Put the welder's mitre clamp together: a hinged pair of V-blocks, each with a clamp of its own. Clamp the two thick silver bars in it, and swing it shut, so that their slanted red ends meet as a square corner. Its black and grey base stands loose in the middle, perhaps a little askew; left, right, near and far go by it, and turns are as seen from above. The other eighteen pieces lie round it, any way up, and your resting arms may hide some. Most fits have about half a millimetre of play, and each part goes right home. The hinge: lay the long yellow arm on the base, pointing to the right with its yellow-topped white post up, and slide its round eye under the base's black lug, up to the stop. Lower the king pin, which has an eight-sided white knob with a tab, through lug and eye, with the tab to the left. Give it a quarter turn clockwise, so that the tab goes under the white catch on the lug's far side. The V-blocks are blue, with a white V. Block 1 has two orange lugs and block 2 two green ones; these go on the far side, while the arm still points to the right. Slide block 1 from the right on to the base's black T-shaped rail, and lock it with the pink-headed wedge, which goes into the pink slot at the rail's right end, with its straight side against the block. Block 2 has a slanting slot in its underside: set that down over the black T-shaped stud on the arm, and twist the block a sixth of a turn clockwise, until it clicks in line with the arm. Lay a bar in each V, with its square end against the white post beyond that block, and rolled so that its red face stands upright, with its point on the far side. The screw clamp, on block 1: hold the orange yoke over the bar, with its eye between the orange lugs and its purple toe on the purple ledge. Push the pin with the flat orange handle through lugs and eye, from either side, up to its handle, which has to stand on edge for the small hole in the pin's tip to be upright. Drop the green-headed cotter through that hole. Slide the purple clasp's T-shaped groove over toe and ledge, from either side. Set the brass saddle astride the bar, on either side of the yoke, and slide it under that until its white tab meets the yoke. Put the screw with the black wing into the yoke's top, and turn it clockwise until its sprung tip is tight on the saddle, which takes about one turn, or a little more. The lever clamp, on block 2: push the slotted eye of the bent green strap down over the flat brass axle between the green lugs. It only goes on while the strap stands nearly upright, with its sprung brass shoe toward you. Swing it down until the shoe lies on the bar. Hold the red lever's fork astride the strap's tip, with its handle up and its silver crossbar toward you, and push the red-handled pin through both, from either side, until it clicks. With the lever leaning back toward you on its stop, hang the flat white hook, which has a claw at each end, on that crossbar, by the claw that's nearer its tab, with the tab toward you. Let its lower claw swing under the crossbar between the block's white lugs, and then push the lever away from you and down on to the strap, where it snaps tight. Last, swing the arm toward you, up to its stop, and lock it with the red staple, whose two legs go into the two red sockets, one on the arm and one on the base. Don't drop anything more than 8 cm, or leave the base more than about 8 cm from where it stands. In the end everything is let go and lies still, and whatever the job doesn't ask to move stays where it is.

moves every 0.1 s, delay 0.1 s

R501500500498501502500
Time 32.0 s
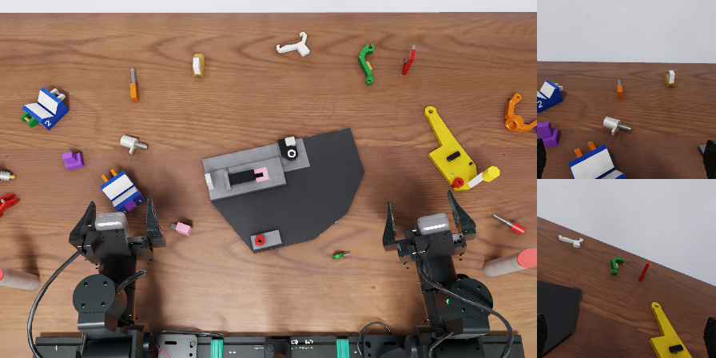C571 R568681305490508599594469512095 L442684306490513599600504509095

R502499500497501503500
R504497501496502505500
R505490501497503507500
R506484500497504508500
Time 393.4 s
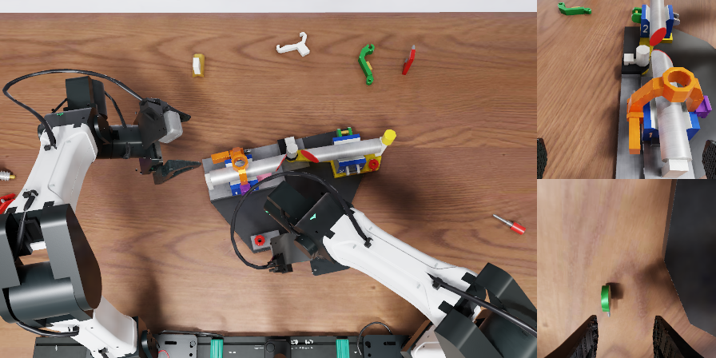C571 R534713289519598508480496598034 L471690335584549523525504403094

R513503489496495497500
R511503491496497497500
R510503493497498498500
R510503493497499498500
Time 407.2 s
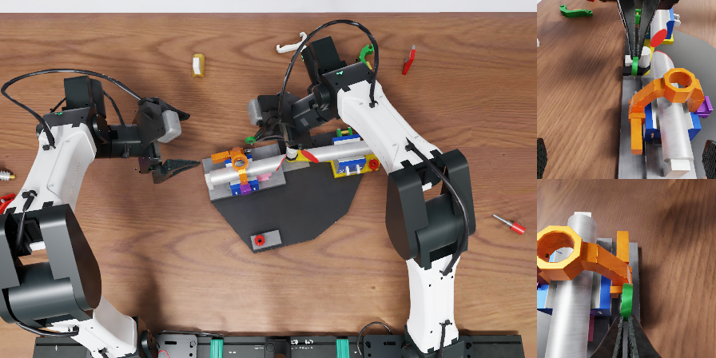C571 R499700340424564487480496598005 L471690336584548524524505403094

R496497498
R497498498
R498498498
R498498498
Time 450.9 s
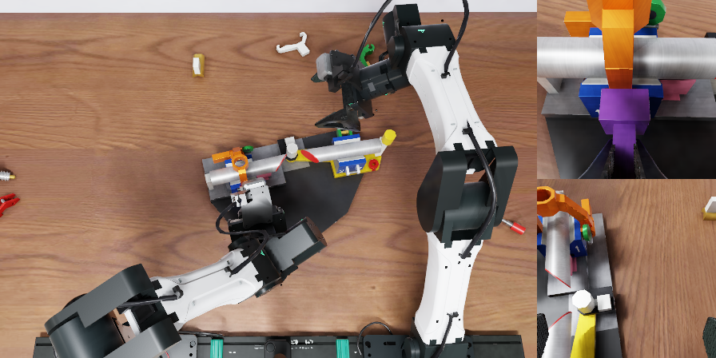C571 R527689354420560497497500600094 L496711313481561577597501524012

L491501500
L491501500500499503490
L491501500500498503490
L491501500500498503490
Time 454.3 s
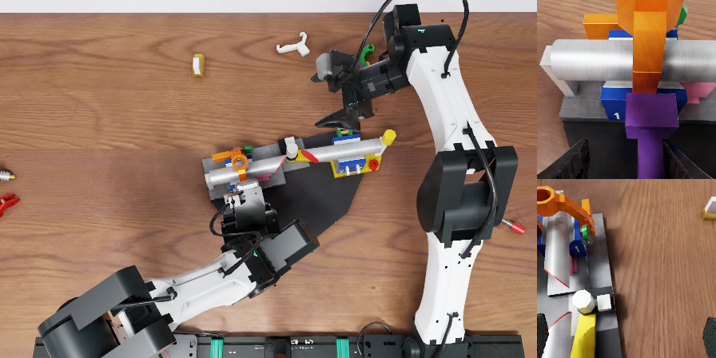C571 R527689354420560497497500600094 L491712312477560577597505525043

L523479480498503494500
L525472475499502494500
L528459491494500494500
L530450510488498493500
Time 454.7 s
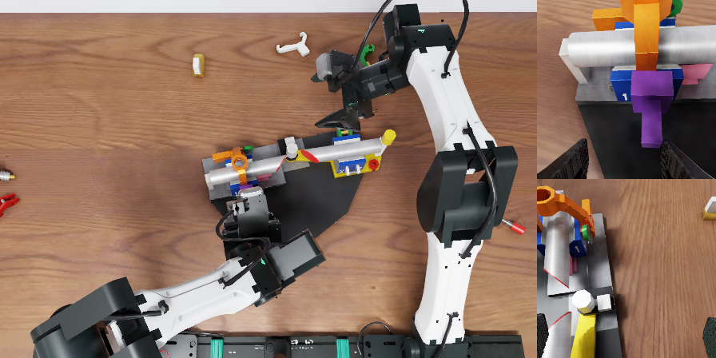C571 R527689354420560497497500600094 L491706305472562573596516523044

L533448534485498489500
L527457547481500489500
L518477544479504492500
L516488538481508493500
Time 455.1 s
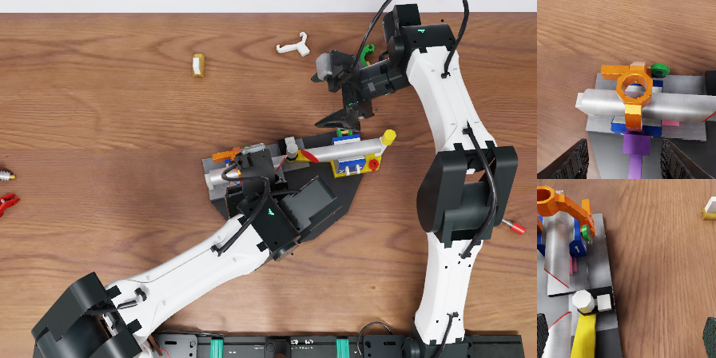C571 R527689354420560497497500600094 L493688320469572562594514531044

L516491534483510492500
L519494522487510492500
L517494524489510491500
L514494528490511491500
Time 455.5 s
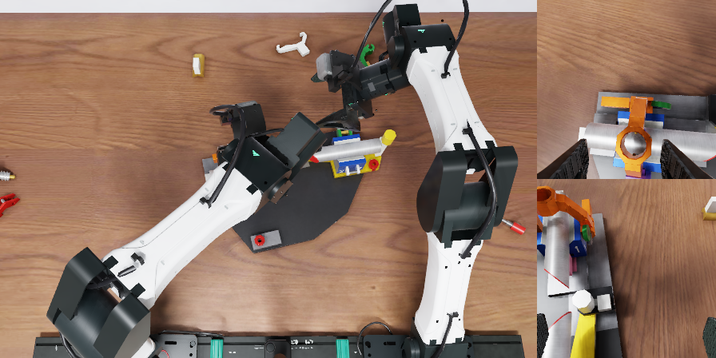C571 R527689354420560497497500600094 L491686329471579553595516527044

L509492537490510490500
L512494526492509492500
L513496526494510491500
L511496530494511490500
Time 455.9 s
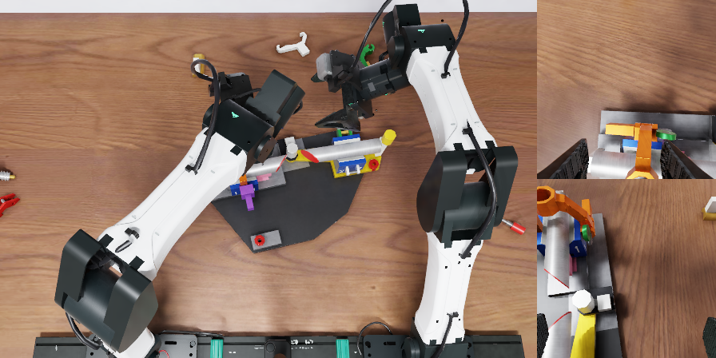C571 R527689354420560497497500600094 L487684339474583549596516524044

L506495538495511490500
L510496529496510491500
L511499527496511491500
L509499531497511490500
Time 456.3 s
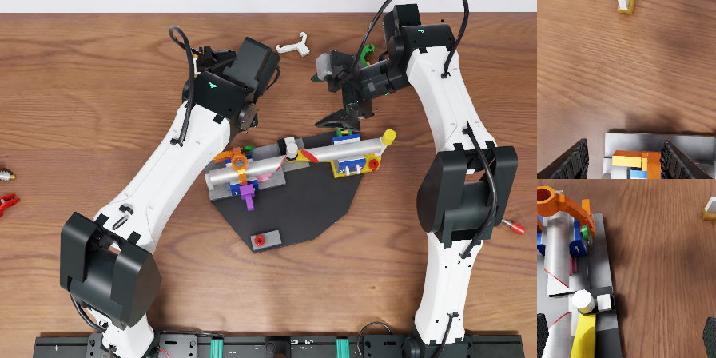C571 R527689354420560497497500600094 L482683349478586546597514520044

L502500538498511489500
L507500529498510490500
L510501530500511490500
L510502535501512490500
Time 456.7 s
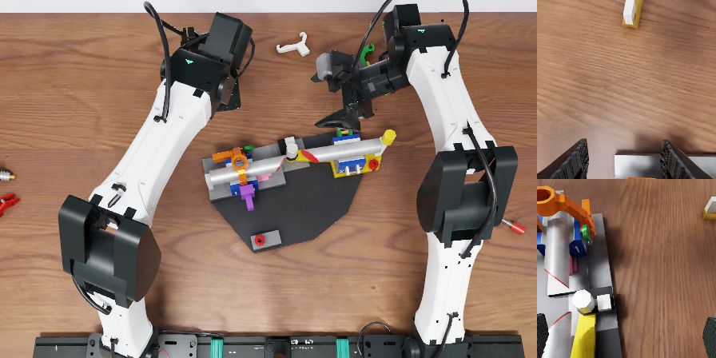C571 R527689354420560497497500600094 L475684358481588544598512517044

L504505541502511490500
L507503532501510491500
L509507531502510491500
L510508534503511491500
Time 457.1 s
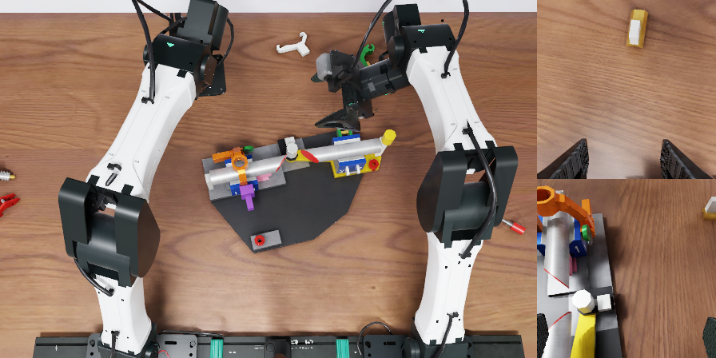C571 R527689354420560497497500600094 L469687366484588544598510514044

L505513540504511491500
L508510531503510491500
L510514529502509492500
L514516532504510491500
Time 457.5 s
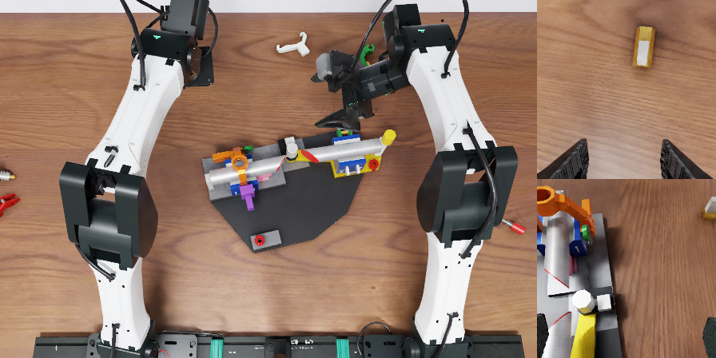C571 R527689354420560497497500600094 L464693374486588545599509512044

L512520536505510491500
L512518526503509492500
L515516522502508492500
L520512522503508492500
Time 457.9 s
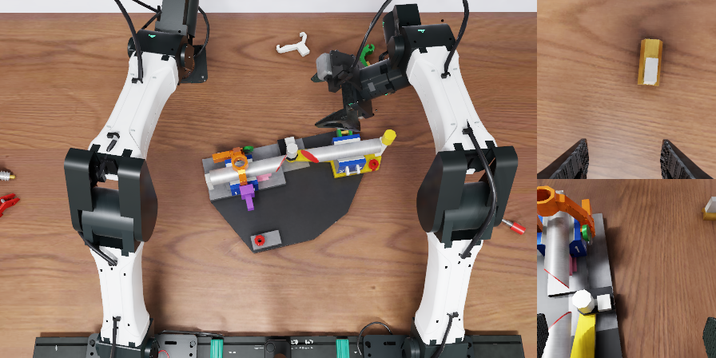C571 R527689354420560497497500600094 L460701381488588546599508510044

L521513522504508492500
L520513520504507492500
L519511517503506492500
L519509514502506493500
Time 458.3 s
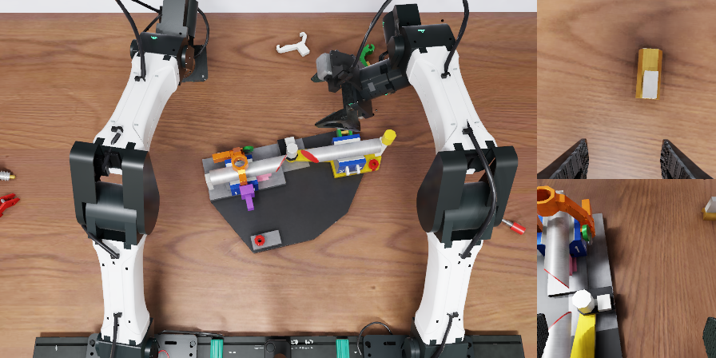C571 R527689354420560497497500600094 L461705384490587548599507508044

L520510513502506493500
L521508514502506493500
L520507513503506492500
L520508513503506492500
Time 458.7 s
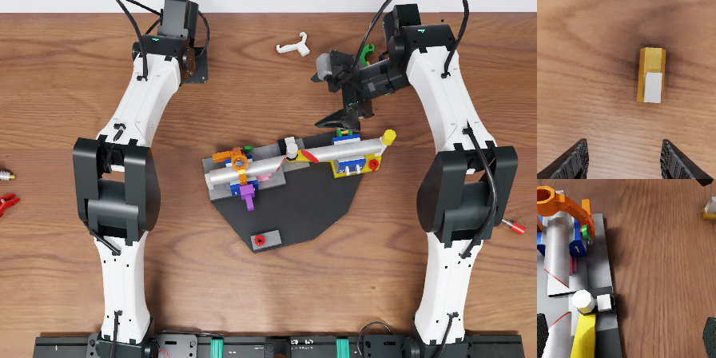C571 R527689354420560497497500600094 L460708385489588547599508508044

L520508513502506493500
L520509509501506493500
L520508509501506493500
L520503509502506493500
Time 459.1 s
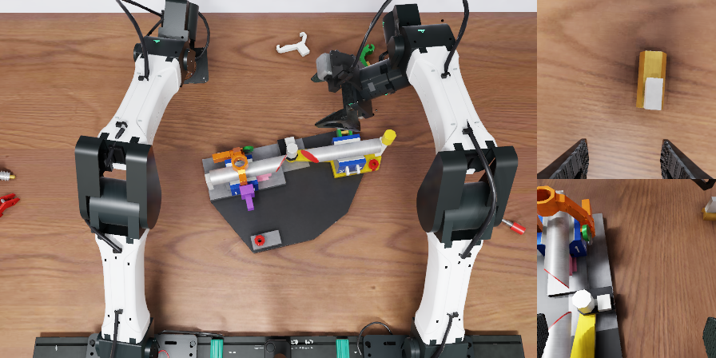C571 R527689354420560497497500600094 L460710386490587548599507508044

L520502509502506493500
L520502509502506493500
L520502508502506493500
L520502508501506493500
L520502508501506493500
L520502508501506493500
L520502508501506493500
L520502508501506493500
L520502508501506493500
L519501507502505493500
L516498505502504494500
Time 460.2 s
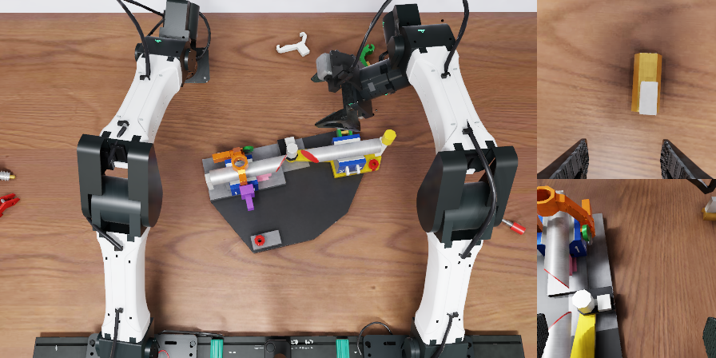C571 R527689354420560497497500600094 L462711387493588548600505506044

L513496504502503496500
L511497503501503497500
L510496504502502498500
L509496504502502498500
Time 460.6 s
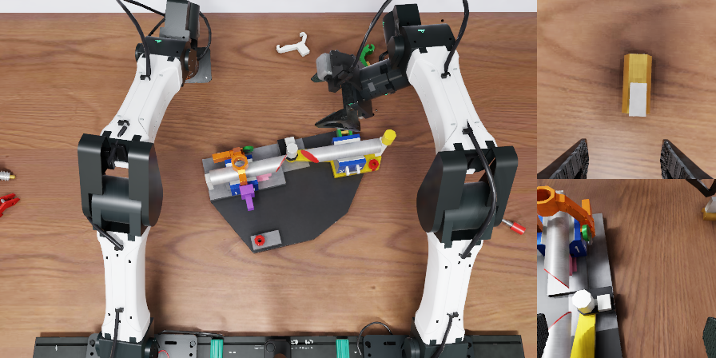C571 R527689354420560497497500600094 L463711388495587548600503505044

L508497503501502498500
L508497503501502498500
L509497503501502498500
L508498502
L508499502
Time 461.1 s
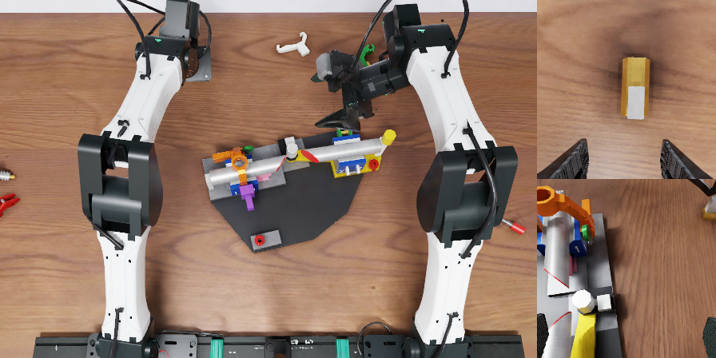C571 R527689354420560497497500600094 L463710388495587549600503505044

L508499501
L508499501
L508499501
L508503504
L507507507501503498500
L506511509501503499500
L506512510501503499500
L505507509501503499500
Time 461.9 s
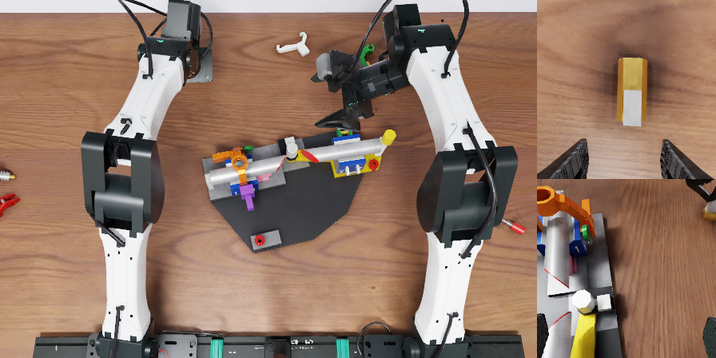C571 R527689354420560497497500600094 L464714390496588548600503503044

L504504509502502499500
L504502509502502498500
L503501508
L503503507
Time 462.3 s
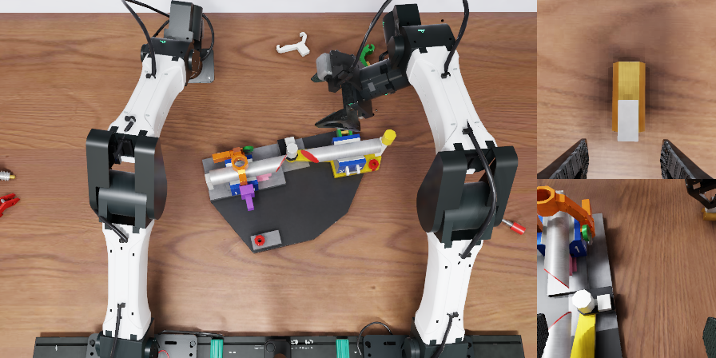C571 R527689354420560497497500600094 L465717391497588548600502501044

L502504507
L501504508
L501504508
L501503508
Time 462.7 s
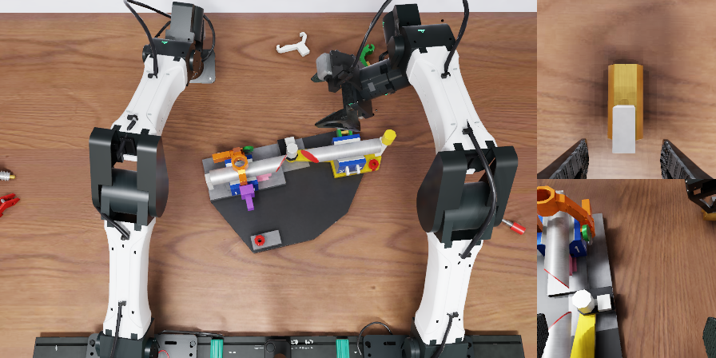C571 R527689354420560497497500600094 L465719392498588547600502501044

L501501507
L500498506
L500497505
L501496505
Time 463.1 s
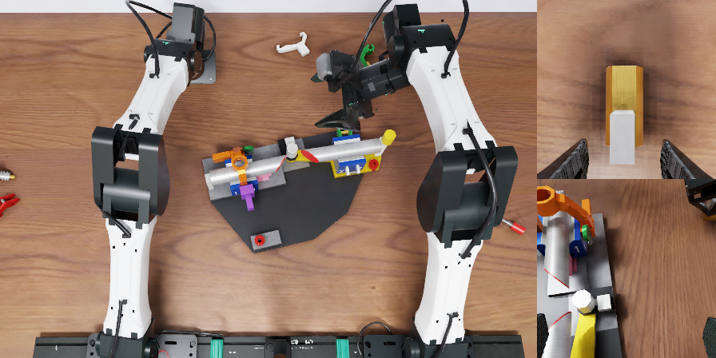C571 R527689354420560497497500600094 L465720393498588548600502501044

L500497505
L500497505
L500497505
L500497505
L500498504
L500498503
L500499503
L500499502
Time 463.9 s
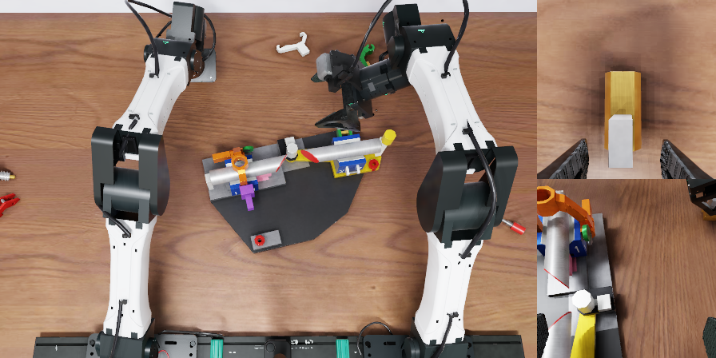C571 R527689354420560497497500600094 L465719393498587548600502501044

L499499502
L499499502
L500499502
L500499502
L500499502
L500499502
L500499502
L499499502
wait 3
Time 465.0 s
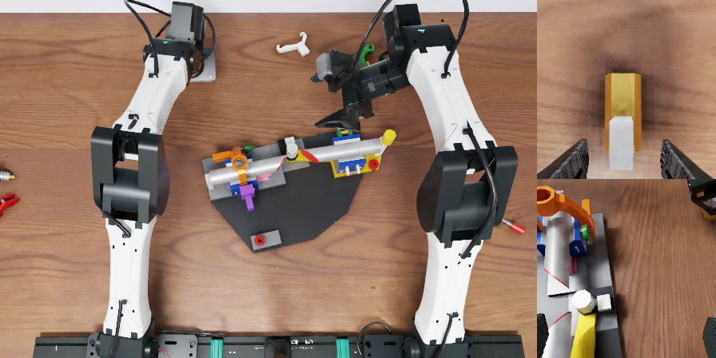C571 R527689354420560497497500600094 L465719394499587549600501501044

hold
hold
L500500500500500500460
L500500500500500500460
L500500500500500500480
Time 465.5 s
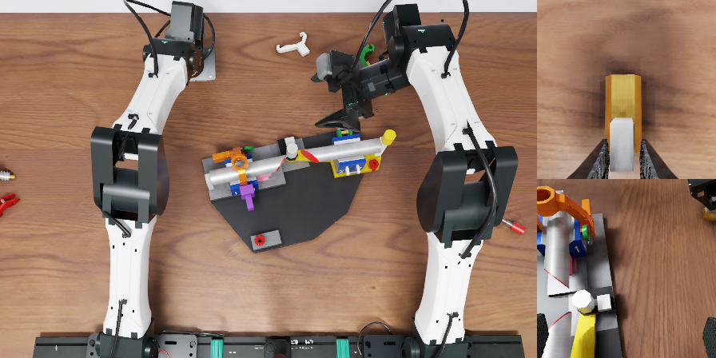C571 R527689354420560497497500600094 L465719394499587549600501501012

L500500500500500500489
L500500500500500500489
L500500500500500501489
R495500496500501498500 L500492500
R489501492499501495500 L500484500
R483499484498504491500 L500470498
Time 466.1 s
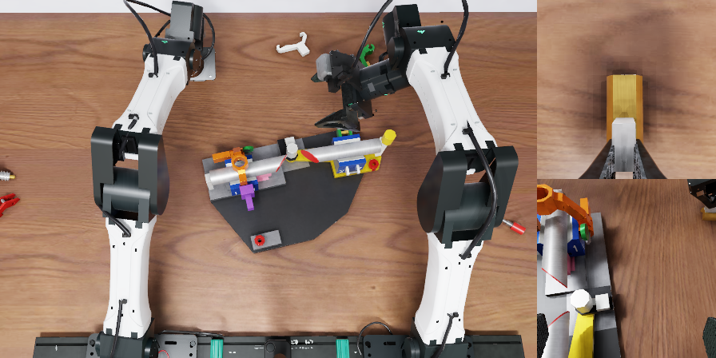C571 R526690354421561498498500600094 L465719393499588548600501501012

R476495479499505489500 L501458498501502501490
R475490471499509488500 L500459492500507501490
R477488467499512488500 L500462487500512502490
R482490467497514488500 L499464482500514502490
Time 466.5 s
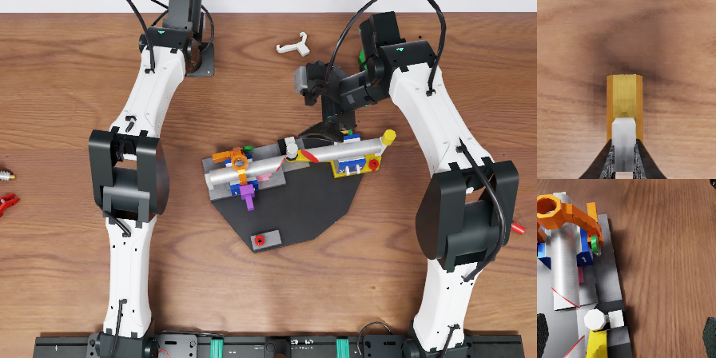C571 R517688346427569503501496600094 L465715391500590543600502496012

R485491466498517490500 L498458479501516502490
R488494466499519491500 L498455474501518502490
R491495465498520492500 L499457473500518502490
R492495465500523495500 L498459468499521502490
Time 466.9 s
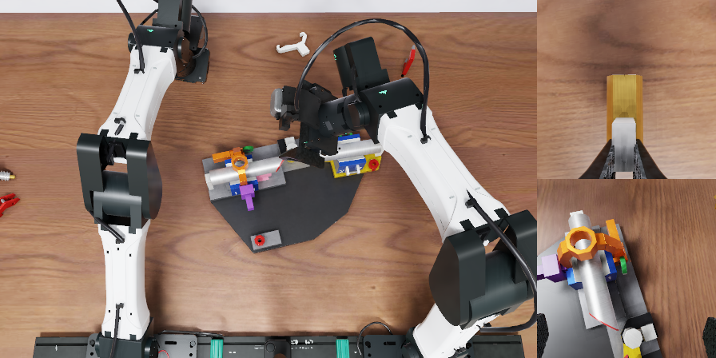C571 R510683333434574514513492599094 L463709385504592540598504480012

R494497465501525498500 L498460464499523502490
R499501473499522499500 L499465469500519501490
R501504478499523502500 L500462467501520500490
R500508481500525505500 L500462461500523500490
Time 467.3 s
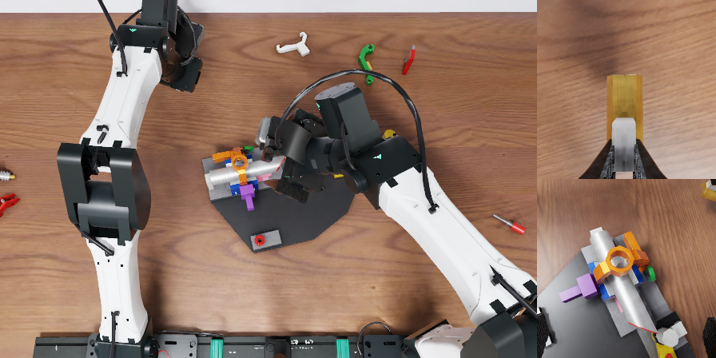C571 R507680322437571531531487594094 L462703376510593535592504462012

R502510483498520503500 L501467466500519500490
R501508487498520506500 L501466466502520499490
R500508491500521509500 L502467460501522498490
R501510490499518507500 L503471463500519498490
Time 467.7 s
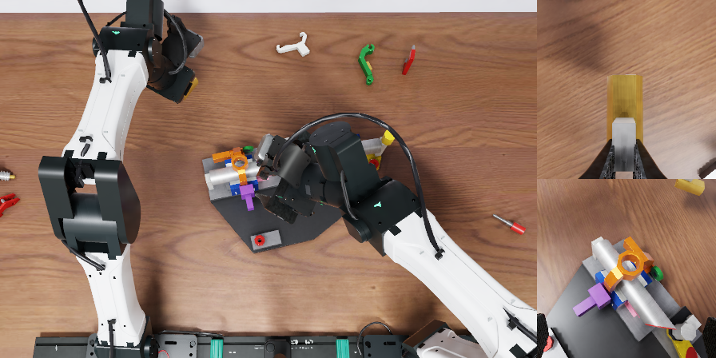C571 R504681315437564543547487587094 L461698366516595528583502445012

R502511492498517508500 L504469464502520497490
R500510496499518510500 L506470459503522497490
R501510497498515507500 L506475462502519497490
R502510497497513506500 L508474461503520496490
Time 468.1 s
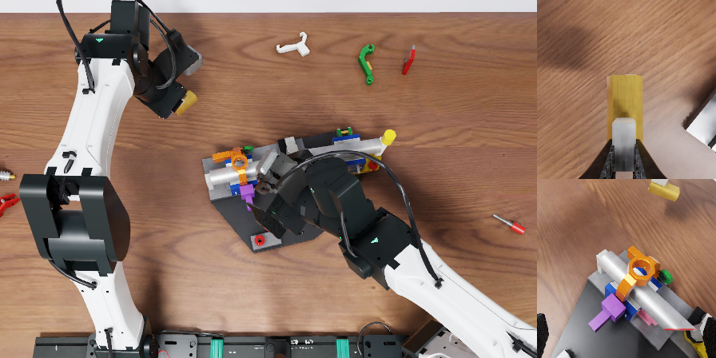C571 R503683311436557551558493581094 L460693356522595523572501430012

R501508500499513508500 L510476456503522495490
R502507500499510506500 L510481460502519495490
R503508500498510505500 L512481460504520494490
R502506501499509505500 L514484456504522493490
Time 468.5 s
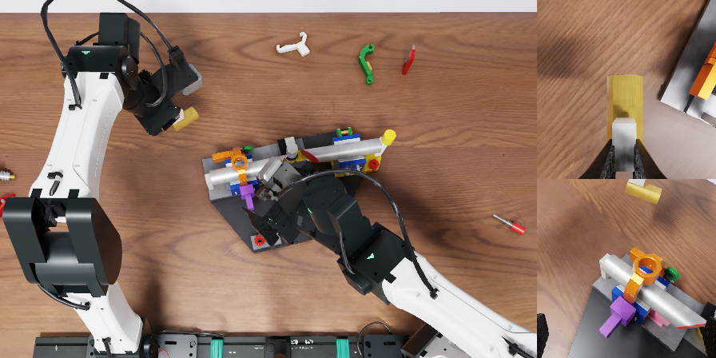C571 R502685310436552556565498576094 L461690346529594520558499419012

R501505500500508504500 L513486461503518494490
R502505500499507503500 L516489460504519493490
R502505501499507503500 L518493459505520493490
R502504501500506503500 L517494462505518493490
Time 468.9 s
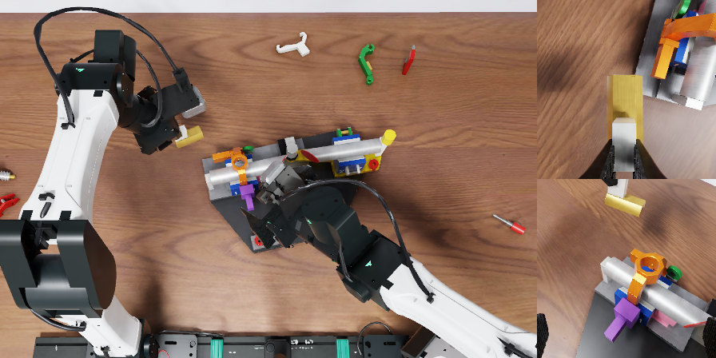C571 R501685309436549559568502573094 L464690335536592514542497409012

R503503502500505501500 L517495469506516493490
R503504502500504500500 L518497473506514493490
R503502503500503500500 L518499473504512493490
R503502502500503499500 L517499475504511494490
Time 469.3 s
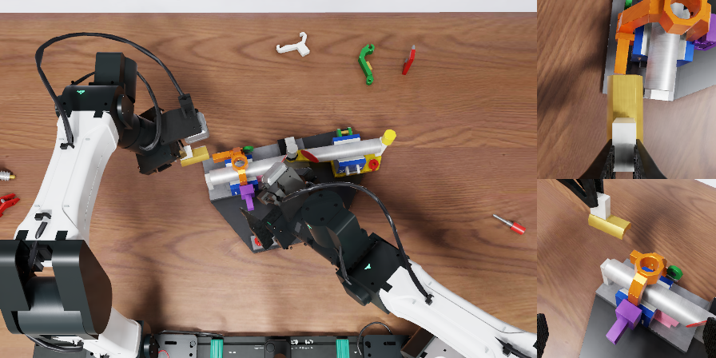C571 R501685309436548560569503572094 L466693328541591512530499405012

R502502502500503499500 L516497478503509494490
R502502502500503499500 L515497483503507495490
R502502502500503499500 L515497486503506495490
R502502503 L515499487502505496490
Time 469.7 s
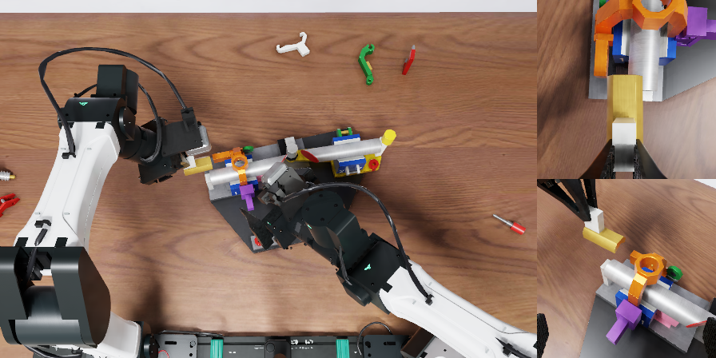C571 R501685309436548560569503572094 L467695326543590511525500403012

R502502503 L515499487501504496490
R502502502 L515499488502503496490
R502502502 L514498488501503496490
R502503503 L513496487500503496490
